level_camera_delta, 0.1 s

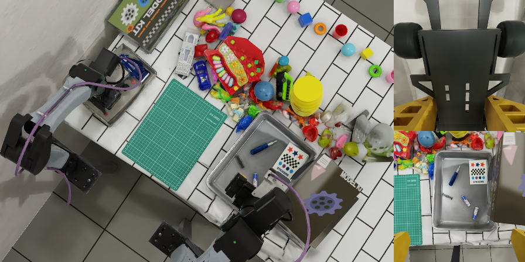R 170 1104 -45, 27 88 39, 81 1 -59, 93. L -268 1365 249, 1 100 1, 77 0 -64, 40. Camera 1422, 1 100 10, 100 -1 0

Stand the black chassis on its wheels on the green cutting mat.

R500500500 L497458496499500501460
